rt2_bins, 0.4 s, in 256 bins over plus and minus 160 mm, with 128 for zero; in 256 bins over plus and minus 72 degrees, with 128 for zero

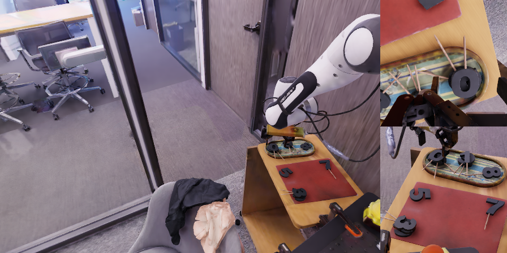R 583 -206 59, 2 -1 -100, 68 74 1, 77. Camera 64 439 839, 71 -31 -64, -47 -88 -10

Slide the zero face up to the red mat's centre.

0 130 127 115 128 129 128 34
